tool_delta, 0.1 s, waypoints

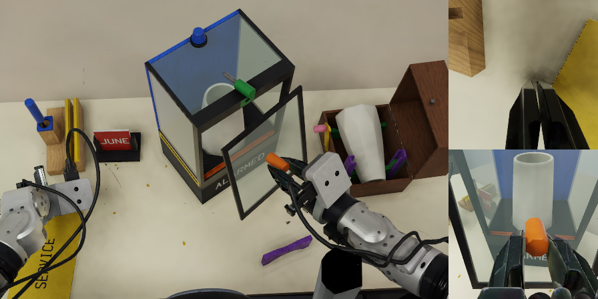R 90 695 315, -65 28 70, 73 2 68, 16. L -290 863 317, -8 92 39, 24 40 -89, 2. Camera 875, 1 90 44, 100 -1 0

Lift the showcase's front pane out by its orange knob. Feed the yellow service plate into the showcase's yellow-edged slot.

R479509471516469501484 L496524493499500499499
